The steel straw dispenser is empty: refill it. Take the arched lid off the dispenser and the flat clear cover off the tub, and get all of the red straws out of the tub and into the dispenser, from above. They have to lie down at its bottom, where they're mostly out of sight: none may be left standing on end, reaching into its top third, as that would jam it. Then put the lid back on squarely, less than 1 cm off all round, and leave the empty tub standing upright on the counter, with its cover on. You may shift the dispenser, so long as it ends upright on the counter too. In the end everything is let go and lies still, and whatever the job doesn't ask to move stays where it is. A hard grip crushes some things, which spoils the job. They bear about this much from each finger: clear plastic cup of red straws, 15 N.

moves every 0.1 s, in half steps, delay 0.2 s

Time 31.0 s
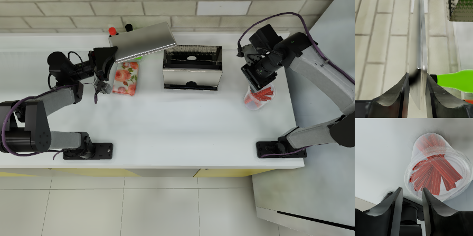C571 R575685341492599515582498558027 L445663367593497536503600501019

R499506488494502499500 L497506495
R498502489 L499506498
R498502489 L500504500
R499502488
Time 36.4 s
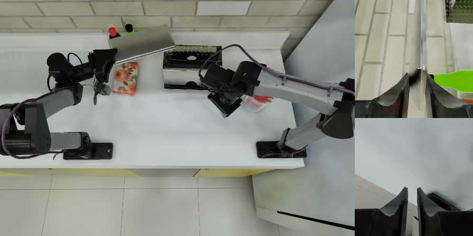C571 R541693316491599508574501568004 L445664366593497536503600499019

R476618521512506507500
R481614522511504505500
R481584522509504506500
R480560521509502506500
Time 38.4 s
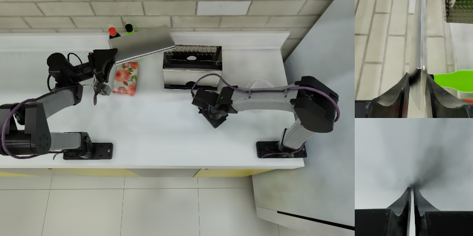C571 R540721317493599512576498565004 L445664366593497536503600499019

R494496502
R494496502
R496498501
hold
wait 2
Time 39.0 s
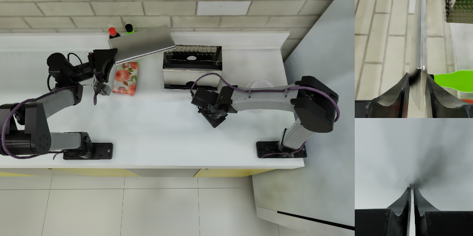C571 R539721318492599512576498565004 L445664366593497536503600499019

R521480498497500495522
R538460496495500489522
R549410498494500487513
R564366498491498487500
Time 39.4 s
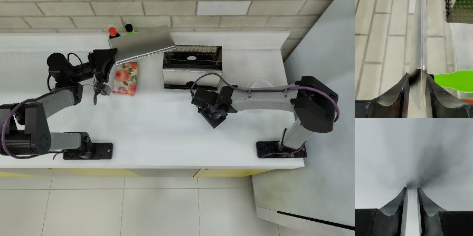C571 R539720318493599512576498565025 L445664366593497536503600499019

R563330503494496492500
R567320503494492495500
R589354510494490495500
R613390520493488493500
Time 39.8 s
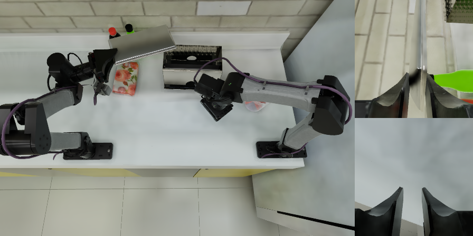C571 R541697322491599514578499563025 L445664366593497536503600499019

R645436535492492491500
R656460544494492495500
R642482539494496499500
R626502526493496497500
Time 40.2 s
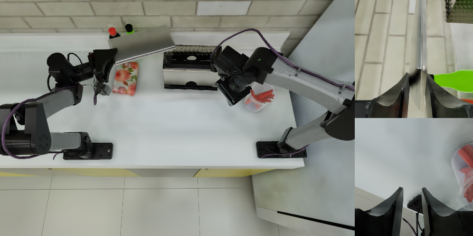C571 R558683334491598516581498559025 L445664366593497536503600499019

R583516497491492497500
R544520480489490498500
R519514470490488500500
R509506474492490503500
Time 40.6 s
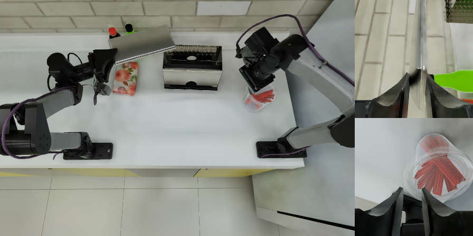C571 R573684340494598516583496555025 L445664366593497536503600499019

R508502476495492503500
R508502476495492503500
R508502476495492503500
R506500477495492503500
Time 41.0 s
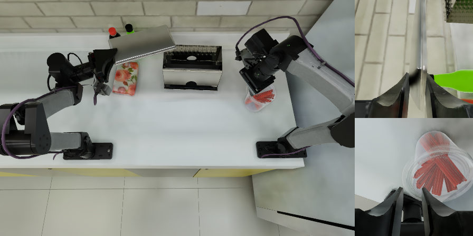C571 R574685339494599515582497557025 L445664366593497536503600499019

R504500481497494502500
R503500486
R505502489
R505502494
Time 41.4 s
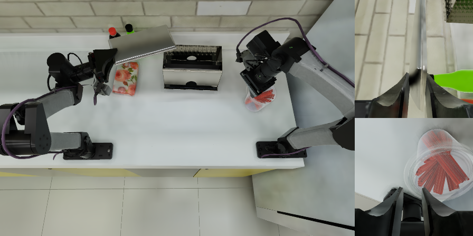C571 R574685337491599514581499559025 L445664366593497536503600499019

R504500495
R502500496
R502500496
hold
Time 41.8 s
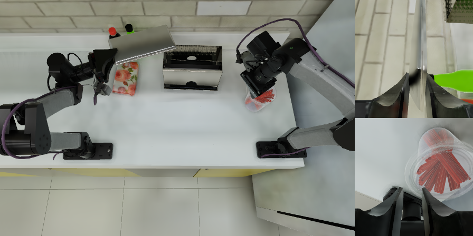C571 R574685337491599513580499559025 L445664366593497536503600499019

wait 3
R492504503
R483508504503500501500
R477520506
R473530506504500502500
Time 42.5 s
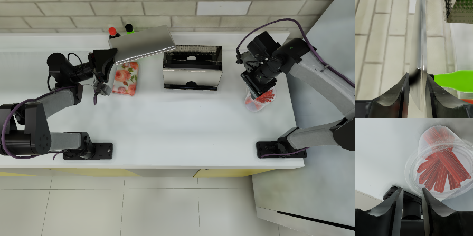C571 R574685336492599513580499560025 L445664366593497536503600499019

R479536512
R481536518505502504500
R485528520505504504500
R486522519504504502500
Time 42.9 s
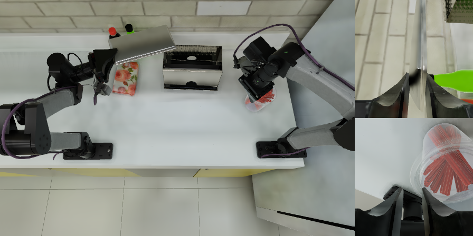C571 R574689334493599510579499561025 L445664366593497536503600499019

R486516519504504502500
R486512519504504502500
R486510519504504502500
R486510519504504502500
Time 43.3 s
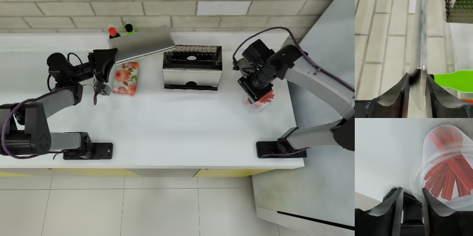C571 R574691334493599510579499561025 L445664366593497536503600499019

R486510519504504502482
R486510519504504502482
R488510515504504502490
R490506514504502502495
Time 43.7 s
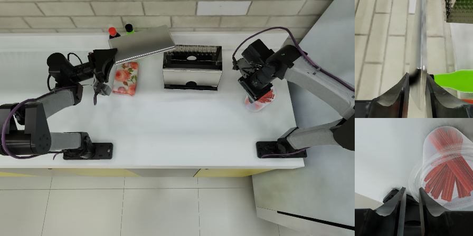C571 R573691335493599510580499560014 L445664366593497536503600499019

R492506513504502502495
R491506511504500502495
R492506510
R492506510
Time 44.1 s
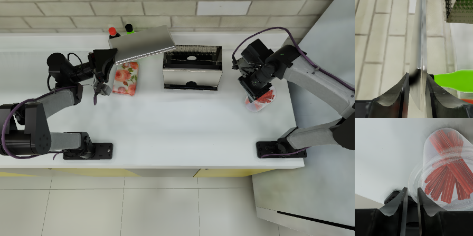C571 R573691335493599511580500559013 L445664366593497536503600499019

R492506510
R492506510
R494506509
R494506509
R494506509
R494506509
R494506509
R494504509
R494506509
R494506509
R494506509
R496500505500500500490
R498496501
R500482500
R502470496499498498490
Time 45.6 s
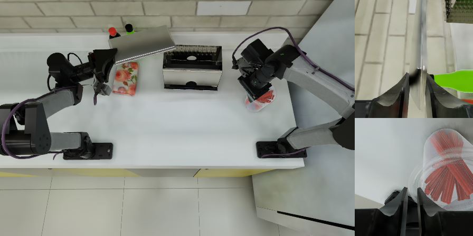C571 R573691335492599511581500559013 L445664366593497536503600499019

R503456498
R504446495
R507448493500498500490
R511458488
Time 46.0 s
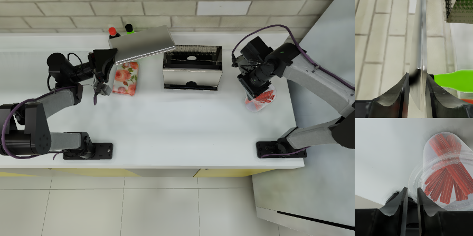C571 R571688337491599513581500559013 L445664366593497536503600499019

R513470484
R515476483495498496490
R515480483495498496490
R515482483495498496490
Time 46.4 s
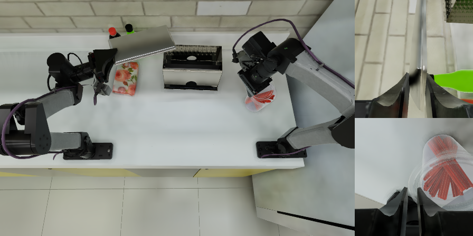C571 R570685338490598514581500559013 L445664366593497536503600499019

R512482482497498495490
R512482482
R512482485
R509486489
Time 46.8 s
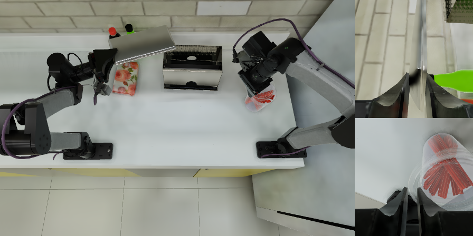C571 R571685337491599513581500559013 L445664366593497536503600499019

R508492490
R505494494
R503496498
R500496500
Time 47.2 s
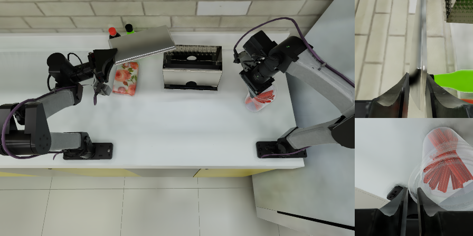C571 R572684336492599511581500559013 L445664366593497536503600499019

R499496503
hold
hold
hold
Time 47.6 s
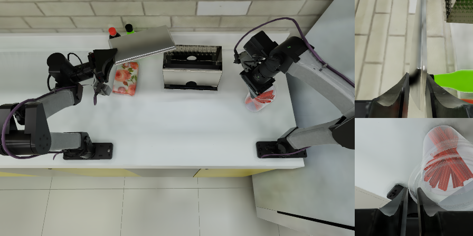C571 R572683335492599512581500559013 L445664366593497536503600499019

R481502493501504502490
R461504485502506503490
R423508465502506503490
R394514454502506503490
R368520447502504506490
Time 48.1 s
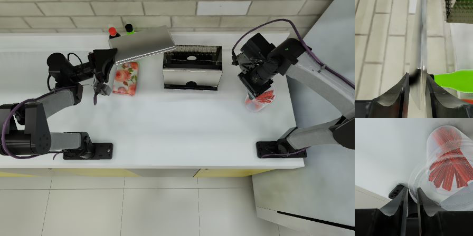C571 R568683332492599512579499561013 L445664366593497536503600499019

R358528447501506504490
R361546459503506508490
R366560470505504511490
R400596491506504513490
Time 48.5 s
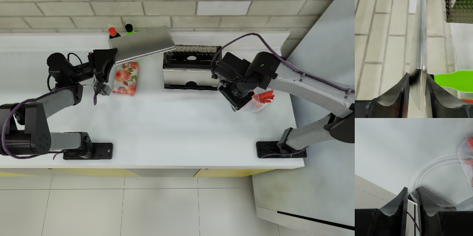C571 R548685320491599511575499566013 L445664366593497536503600499019

R424626506506504513490
R459650514504508509490
R478658515502508503490
R486632512501506502490
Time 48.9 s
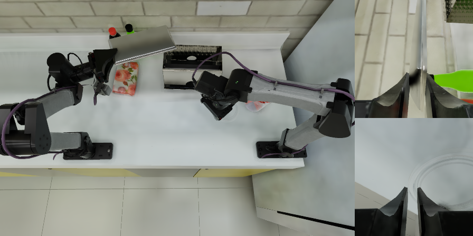C571 R539700317489599512574500567013 L445664366593497536503600499019

R490606510501506502490
R493574507501504502490
R501556504500504500490
R502542503
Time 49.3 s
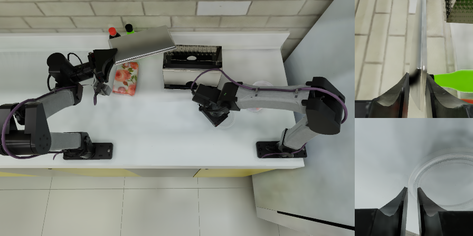C571 R539715317491599512575499566013 L445664366593497536503600499019

R505536504
R507534503498504497490
R508534502498504494490
R509534499498504494490
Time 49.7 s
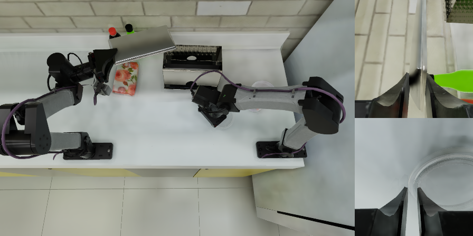C571 R538716318489599512575500566013 L445664366593497536503600499019

R509534499498504494490
R508528502498504497490
R504514502
R497504502
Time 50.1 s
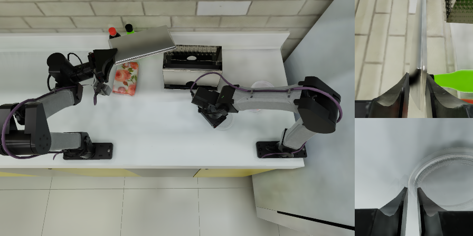C571 R540720317492599511575498566013 L445664366593497536503600499019

R497504502
R498504501
R498504501
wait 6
R502502499499500498515
R506500498499500498515
R511484498499502496512
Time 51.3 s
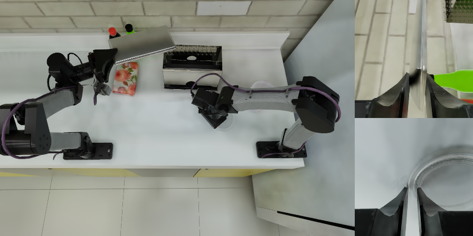C571 R539720317492599512575499566014 L445664366593497536503600499019

R519466497499502491500
R525444498505510489500
R529422500511520488500
R549428505527542486540
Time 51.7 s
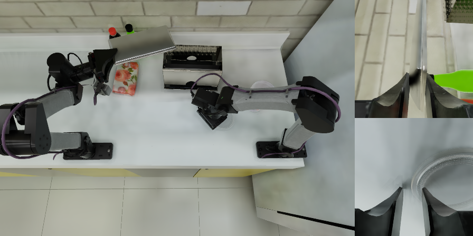C571 R540720317493599512577498564026 L445664366593497536503600499019

R572440509541560486540
R603466510558572485540
R633488511568580483523
R644490523578580490515
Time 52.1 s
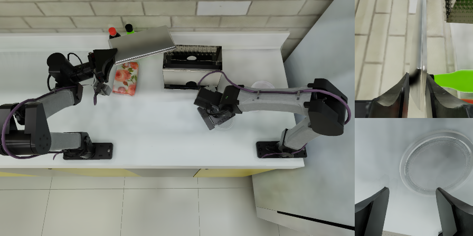C571 R546714318500596529590487542072 L445664366593497536503600499019

R640480538590576501500
R635468553598564513500
R634464559603556520500
R611460560597538526500
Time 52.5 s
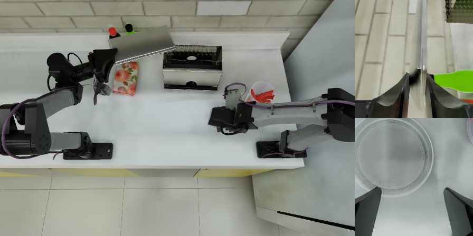C571 R564716319516579559598481499086 L445664366593497536503600499019

R588456559592522529500
R562470552574508520500
R536484546558500514500
R521492534539496505500
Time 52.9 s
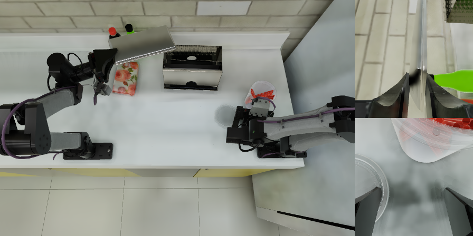C571 R582717326521551583597496478086 L445664366593497536503600499019

R516496523525494495500
R511494512513496491500
R509492506508496490500
R508492502502496489500
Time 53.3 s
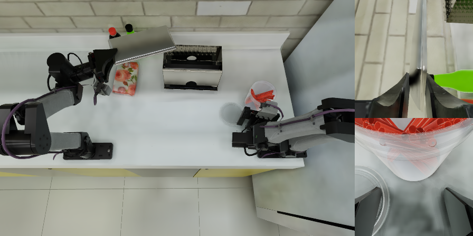C571 R584718330519538591598503479086 L445664366593497536503600499019

R507492500500498490500
R509492499500498490500
R509492499500498490500
R509492499499498488500
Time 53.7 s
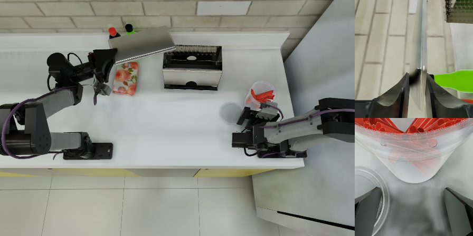C571 R584718330518537591598504479087 L445664366593497536503600499019

R510492500500498490500
R510492500500498490500
R507494500500498490500
R504494499500498493500
R502496499
hold
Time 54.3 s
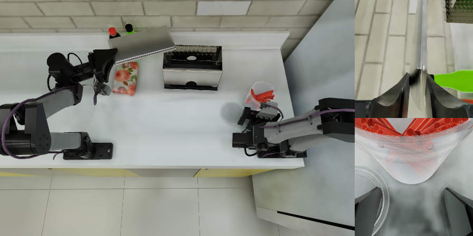C571 R586717330520536591598500479087 L445664366593497536503600499019

R496498501
R493498500
R493498500
R493500500
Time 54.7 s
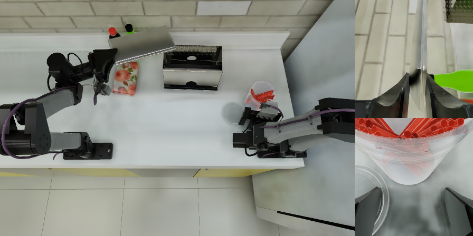C571 R586717330520536591598497480087 L445664366593497536503600499019

R493500500
R493500500
R496500501
R496500501
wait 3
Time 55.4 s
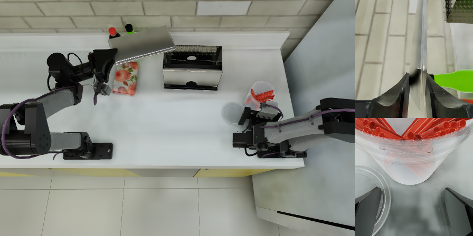C571 R586716330520536591598498480087 L445664366593497536503600499019

R498498501500500500500
R498496504499500496500
R491492508
R483490514500498500500
R481492522501502504500
R480496531502504506500
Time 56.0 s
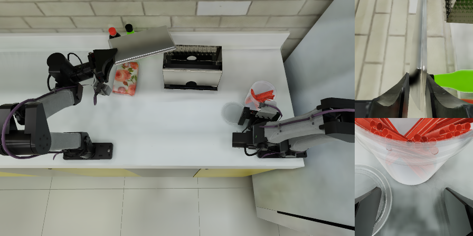C571 R585716331519536591598496481087 L445664366593497536503600499019

R488500532502508503500
R494500531502508503500
R499500527503510505500
R501500526503510505500
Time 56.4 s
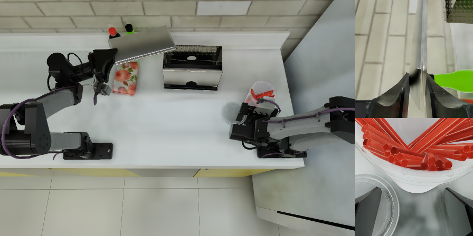C571 R584715334523537590597497477087 L445664366593497536503600499019

R502502525505508504500
R504502524504508502500
R507502522503508501500
R512504521502508499500
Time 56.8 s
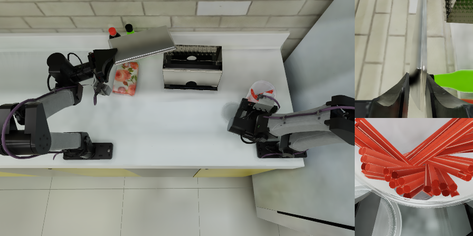C571 R584715338526537589596498472087 L445664366593497536503600499019

R515502519502508499500
R516500516502508499500
R511500509501506502500
R506498505503506505500
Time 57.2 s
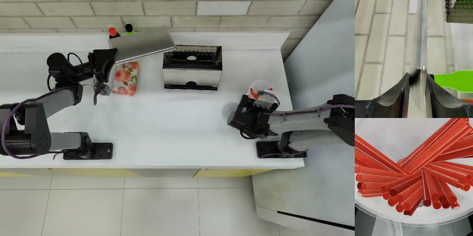C571 R586715340531537588595497468087 L445664366593497536503600499019

R502498503503504505500
R502500503503504505500
R502500503503504505500
R502500503503504505500
R502500503503504505500
R502500503503504505500
R502500503
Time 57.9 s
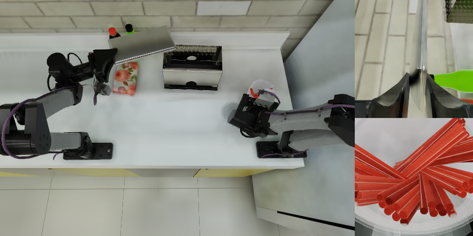C571 R586714341532537587594497467087 L445664366593497536503600499019

hold
hold
hold
hold
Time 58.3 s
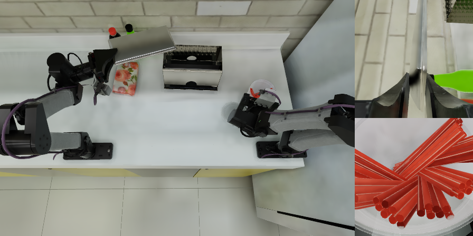C571 R586714341532537587594499466087 L445664366593497536503600499019

R501500502500500500495
R503500501499500498495
R503500501501498497491
R502500499501498497491
R502500499499498498495
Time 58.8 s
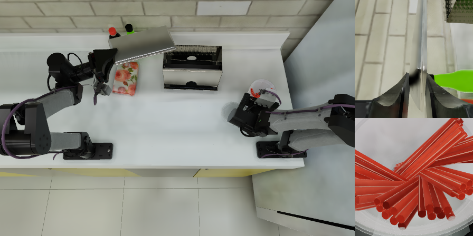C571 R586714341532537587594499465084 L445664366593497536503600499019

R501500497499498498495
R505498497497498495495
R507498496496498493506
R510486493494498492500
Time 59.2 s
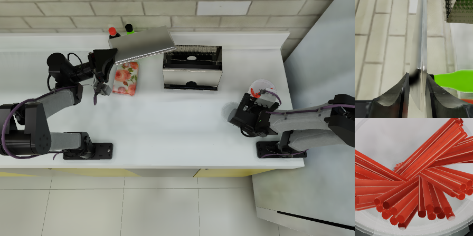C571 R587714341532536587594499466083 L445664366593497536503600499019

R512474492492498488500
R512460492484496484500
R504450495477494480500
R489448502462484475500
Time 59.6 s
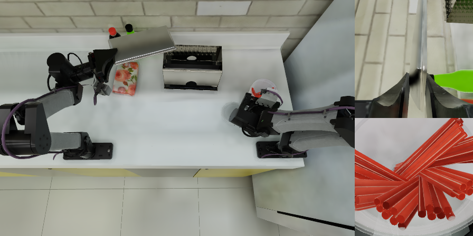C571 R588711341532536587594497467083 L445664366593497536503600499019

R483456504450476469500
R478462510436460463500
R471464515429448459500
R465456526433436461500
